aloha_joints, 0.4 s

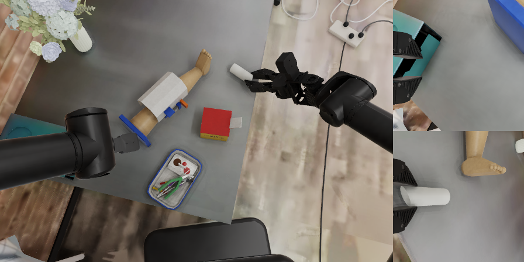R joints -77 -54 102 -78 -75 11 17, 627 -210 25, 52 53 -67, 71 -70 -1, 33. L joints -136 32 -152 -124 78 66 -6, 389 347 82, 17 44 -88, -97 -9 -23, 29. Camera 190 35 901, 29 -3 -96, -11 -99 0
[-2.370, 0.563, -2.656, -2.160, 1.369, 1.145, -0.113, 0.27, -1.340, -0.942, 1.788, -1.357, -1.304, 0.191, 0.302, 0.30]

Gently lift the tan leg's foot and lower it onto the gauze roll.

[-2.370, 0.563, -2.656, -2.160, 1.369, 1.145, -0.113, 0.28, -1.375, -0.966, 1.781, -1.397, -1.313, 0.226, 0.296, 0.00]
